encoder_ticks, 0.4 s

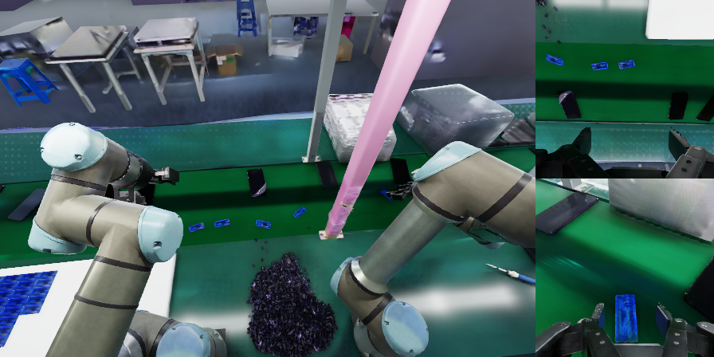R joints 33 -65 118 -146 -51 96, 541 -554 43, 56 31 -77, 49 -87 0, 62. L joints 72 -127 112 -103 -81 -16, 370 343 427, 49 1 -87, -1 100 0, 87. Camera -71 65 939, 64 -4 -77, -8 -100 -2
2422,1307,3389,387,1473,3136,62,2866,599,3319,880,1123,1867,87

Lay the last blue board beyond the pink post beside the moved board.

2420,1311,3390,380,1475,3140,52,2866,599,3319,880,1123,1867,87
